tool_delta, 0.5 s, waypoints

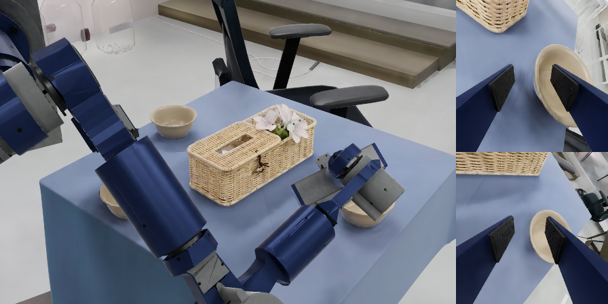R 204 626 866, 13 68 72, 89 -40 22, 43. L -189 673 975, 56 68 -48, -25 -41 -88, 51. Camera 715, 0 53 85, 100 0 0

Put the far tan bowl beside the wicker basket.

R500500500500500500499 L497500506500501501458
